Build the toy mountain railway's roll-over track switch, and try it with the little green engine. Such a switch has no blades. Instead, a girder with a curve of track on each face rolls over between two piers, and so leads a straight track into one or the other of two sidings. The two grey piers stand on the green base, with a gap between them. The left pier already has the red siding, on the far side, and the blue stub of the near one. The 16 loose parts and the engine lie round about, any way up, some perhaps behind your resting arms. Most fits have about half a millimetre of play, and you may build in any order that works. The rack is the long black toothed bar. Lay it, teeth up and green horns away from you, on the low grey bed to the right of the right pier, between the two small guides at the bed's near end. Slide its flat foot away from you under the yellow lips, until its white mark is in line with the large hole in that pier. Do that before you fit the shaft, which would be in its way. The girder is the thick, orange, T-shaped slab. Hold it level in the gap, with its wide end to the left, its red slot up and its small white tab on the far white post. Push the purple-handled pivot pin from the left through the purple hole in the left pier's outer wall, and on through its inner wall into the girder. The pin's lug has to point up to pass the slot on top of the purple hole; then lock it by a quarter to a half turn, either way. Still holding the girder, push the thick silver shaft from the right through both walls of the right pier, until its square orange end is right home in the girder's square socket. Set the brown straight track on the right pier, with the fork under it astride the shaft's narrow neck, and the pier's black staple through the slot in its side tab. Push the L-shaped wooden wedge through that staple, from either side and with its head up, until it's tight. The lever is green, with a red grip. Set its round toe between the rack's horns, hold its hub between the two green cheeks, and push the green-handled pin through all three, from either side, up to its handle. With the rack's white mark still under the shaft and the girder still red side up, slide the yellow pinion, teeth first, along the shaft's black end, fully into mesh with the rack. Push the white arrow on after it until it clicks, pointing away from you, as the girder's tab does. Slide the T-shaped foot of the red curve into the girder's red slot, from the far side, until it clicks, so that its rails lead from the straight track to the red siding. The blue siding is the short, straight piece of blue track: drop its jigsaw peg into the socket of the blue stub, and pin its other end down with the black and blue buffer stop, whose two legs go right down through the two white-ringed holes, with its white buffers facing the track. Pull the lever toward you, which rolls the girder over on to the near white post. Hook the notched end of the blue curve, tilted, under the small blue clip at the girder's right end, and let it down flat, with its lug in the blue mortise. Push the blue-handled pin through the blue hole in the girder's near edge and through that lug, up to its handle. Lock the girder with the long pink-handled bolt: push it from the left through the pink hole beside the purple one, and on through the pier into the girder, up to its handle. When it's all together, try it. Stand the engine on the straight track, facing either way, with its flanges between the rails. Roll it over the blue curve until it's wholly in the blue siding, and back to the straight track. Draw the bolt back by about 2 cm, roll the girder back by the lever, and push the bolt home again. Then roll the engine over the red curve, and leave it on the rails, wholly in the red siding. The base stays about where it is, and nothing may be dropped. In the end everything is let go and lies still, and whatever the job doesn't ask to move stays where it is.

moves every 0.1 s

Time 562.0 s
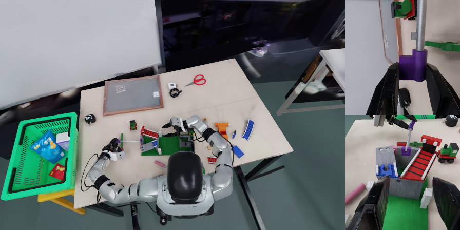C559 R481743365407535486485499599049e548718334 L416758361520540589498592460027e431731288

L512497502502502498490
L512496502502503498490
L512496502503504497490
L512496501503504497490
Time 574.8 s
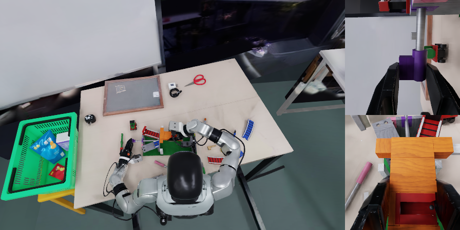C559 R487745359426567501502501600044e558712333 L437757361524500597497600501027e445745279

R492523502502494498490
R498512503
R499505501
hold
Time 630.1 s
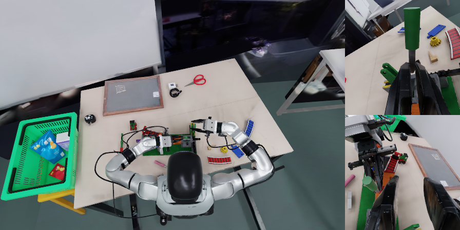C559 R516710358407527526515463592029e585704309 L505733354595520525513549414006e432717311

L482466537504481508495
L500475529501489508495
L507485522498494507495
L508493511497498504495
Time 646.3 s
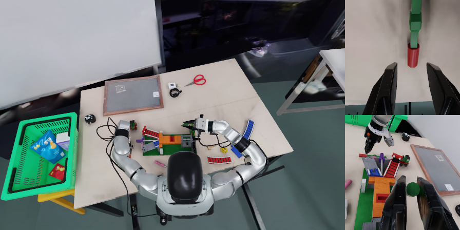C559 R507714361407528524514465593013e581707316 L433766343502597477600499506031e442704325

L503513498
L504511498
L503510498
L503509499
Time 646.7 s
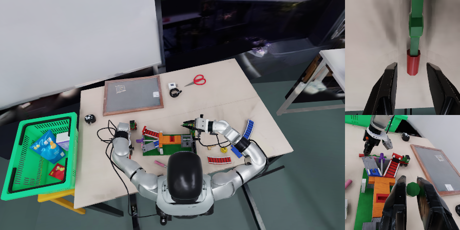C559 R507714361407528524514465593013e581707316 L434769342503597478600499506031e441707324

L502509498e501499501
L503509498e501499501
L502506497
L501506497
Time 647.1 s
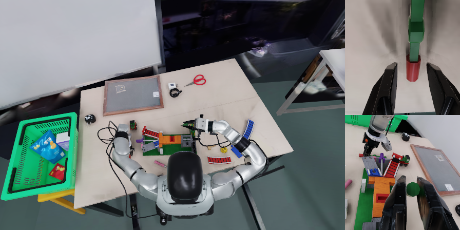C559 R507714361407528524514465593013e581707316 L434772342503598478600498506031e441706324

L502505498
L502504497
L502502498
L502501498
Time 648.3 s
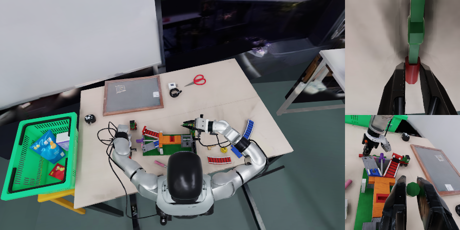C559 R507714361407528524514465593013e581707316 L435773342506597478600496508014e441707324

hold
hold
hold
hold
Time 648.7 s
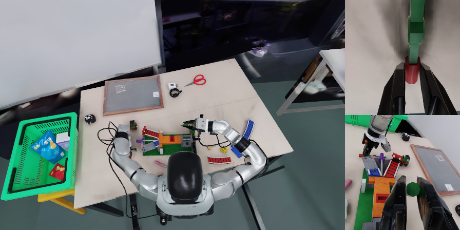C559 R507714361407528524514465593013e581707316 L435773342505597478600496507014e441707324

hold
hold
R511498503495502503490 L500490500
R523496505490503507490 L500479500
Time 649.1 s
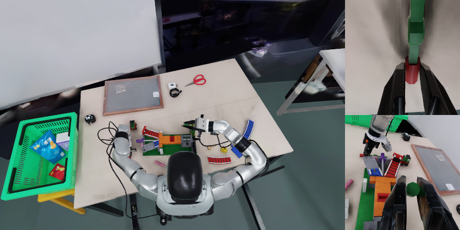C559 R509714361407527524515468594013e582707315 L435771342505597477600497507014e441706324

R538495510481507513490 L502466506507500495490
R546494513476509517490 L504461511514500490490
R549496515472511521490 L508458519523505485490
R548498515471512523490 L513456527529510482490
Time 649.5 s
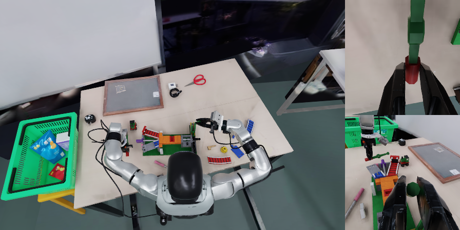C559 R522713365406519527527495596013e585707310 L434760344513599491599487506014e436698318

R545503516469512523490 L511453531533518487490
R542506516469513523490 L510452531533522493490
R536511516468513523490 L510453529531527501490
R532517514468512523490 L511455527529530506490
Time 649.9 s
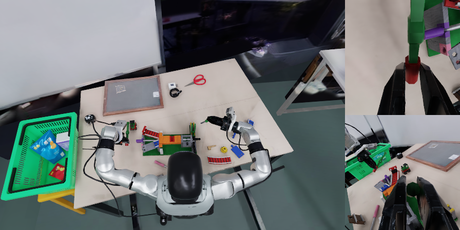C559 R538715371408504539537543583013e585709308 L436743354526593525594482473014e431692306

R526522513468512523490 L511459525525532511490
R522526513467513523490e496523501 L512462524522533515490
R516531513467513523490e494527501 L513466522519533518490
R512531513468512523490 L513468520518533520490
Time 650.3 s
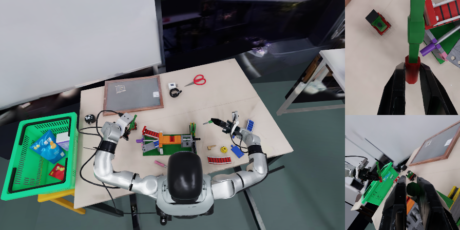C559 R545726376415497552530580553013e583717309 L439732361523590538577507437014e430690303

R507532513470512522490 L515472518516532522490
R502538511469512522490 L516474517514532524490
R498539509471511520490 L517477516512531525490
R496535508474510518490 L518480515511530527490
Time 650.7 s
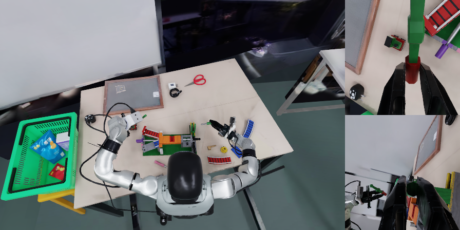C559 R544738380423498563514597520013e579727310 L443726365515589543547531418015e431689304

R495528506481508513490 L518482515510529528490
R494523503486506510490 L518482516509528529490
R497513501492503505490 L519483517509527530490
R498506499496500503490 L519484517509526530490
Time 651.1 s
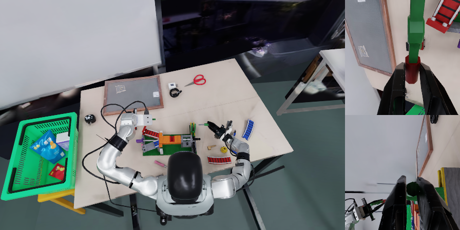C559 R543747382429500570501600501013e573735309 L450721371498587548497548413015e434686309

R499502498 L521484518510525531490
R497501498e494506501 L523484520511524531490
R496501498e493507500 L528484522512523531490
R497501498 L532484523514523531490
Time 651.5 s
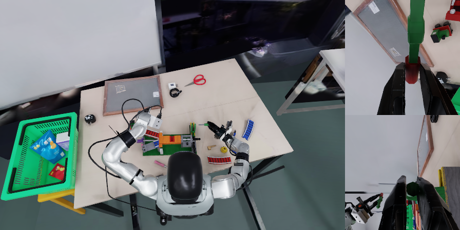C559 R543747382429500570500600500013e571736310 L458718378482578560452546425015e440684315

R499501498 L539485525516523530490e521499524
R497501499 L545487526517524529490e525502526
R497500499 L555490524517523527490
R498500499e492507501 L561490521517523526490
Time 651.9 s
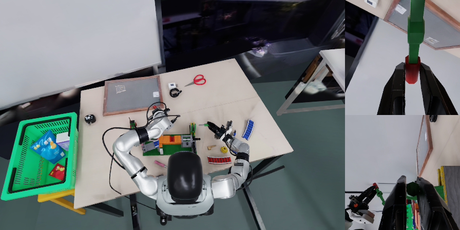C559 R542747382428501570500600499013e571736310 L473717385478562575421534449015e448684324

Re491507501 L562499515515520523490
L560503510514518521490
R502500500 L561507503513516517490
L560509499512515515490
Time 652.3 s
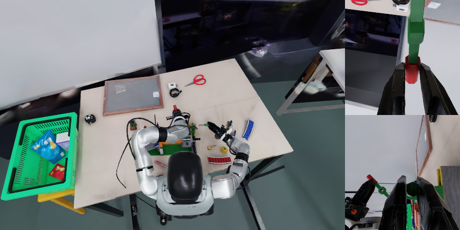C559 R543747381428501570501600499013e569737310 L500723387487544589403510480015e467686333

L553508496510513511490
L547506495508511508490
L536505496507508505490
L531505497506507503490
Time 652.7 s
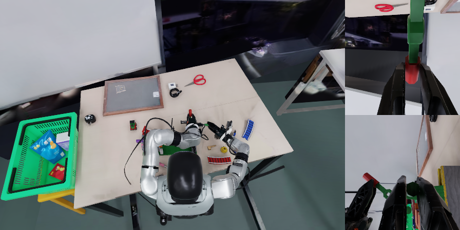C559 R542747381428501570500600499013e569737310 L516727385496537593400500496015e480690334

Re495504501 L519507499504504501490
Re494503501 L513509501503503500490
L506503502503501498490
L503496503503500498490
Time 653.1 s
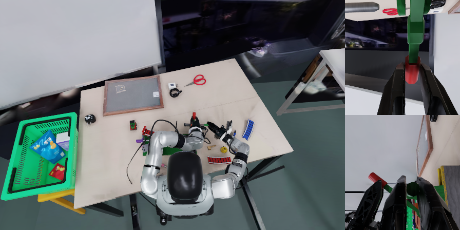C559 R542747381428500570500600500013e568738311 L522733384499535594400497500015e485695334

L501493503502499498490
L501494502
L502494502
L502494502
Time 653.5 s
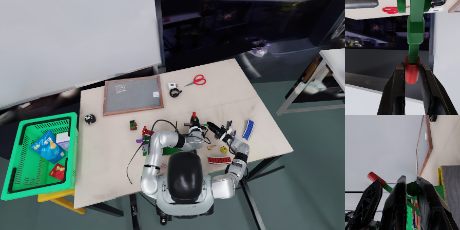C559 R542747381428501570500600499013e568738311 L522732384499534594400497500015e485695334

L501494502
L501496501
L500498501
hold
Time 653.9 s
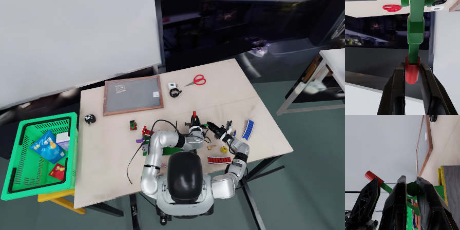C559 R542747381428501570500600499013e568738311 L522731384499534594400498500015e485695334

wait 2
L499503500
L499505500500501499490
L500505500
L500506499
L501506499
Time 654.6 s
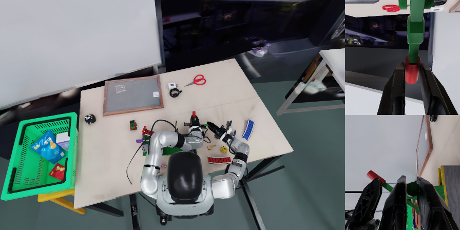C559 R542747381428501570500600500013e568738311 L521732384499534594400499500015e485695334

L501508499
L502508499
L501505499
L501503499
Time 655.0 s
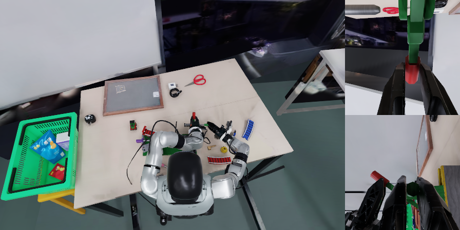C559 R542747381428501570500600500013e568738311 L522734384500534594400499500015e485697335

L501502499
L501503499
L501503499
L501502499
hold
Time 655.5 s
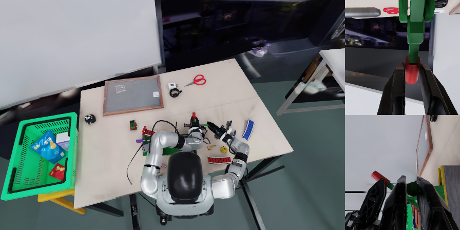C559 R542747381428501570500600500013e568738311 L522734384500534594400499500015e485697335

hold
L501503500
L501504500
L500506500
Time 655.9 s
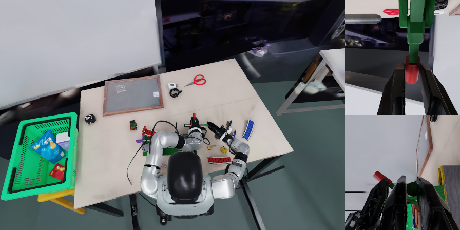C559 R542747381428501570500600500013e568738311 L522735384500534594400499500015e485698335

L500506500
L500506500
L500505501
L500503501
